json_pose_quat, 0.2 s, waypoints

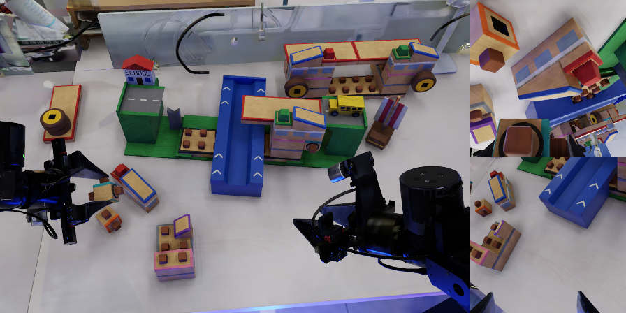R 253 -129 174, 50 64 -58, 52 -76 -39, 53. L 339 209 104, 38 -57 -73, 92 20 33, 43. Camera -2 0 710, 56 -2 -83, -2 -100 1
{"right": {"position": [0.253, -0.129, 0.174], "rotation": [0.297, -0.870, -0.180, -0.350], "gripper": 0.053}, "left": {"position": [0.339, 0.209, 0.104], "rotation": [0.360, 0.629, 0.684, -0.086], "gripper": 0.043}}

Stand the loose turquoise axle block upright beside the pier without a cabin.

{"right": {"position": [0.254, -0.074, 0.175], "rotation": [0.375, -0.841, -0.185, -0.343], "gripper": 0.054}, "left": {"position": [0.316, 0.164, 0.124], "rotation": [0.415, 0.708, 0.568, -0.070], "gripper": 0.000}}
